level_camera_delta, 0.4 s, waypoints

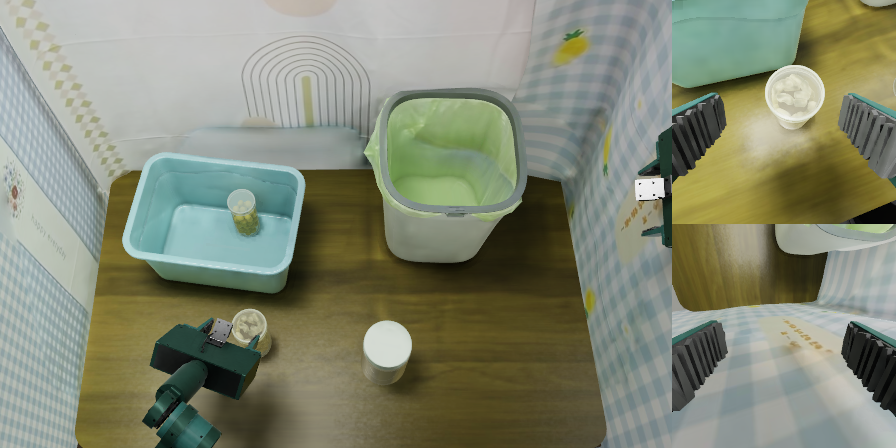R 446 844 443, 2 96 28, 2 -28 96, 80. L -184 1159 344, 18 79 58, 94 4 -34, 80. Camera 1333, 0 90 44, 100 0 0

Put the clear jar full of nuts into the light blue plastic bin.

R500500500500500500500 L519497496497500496500
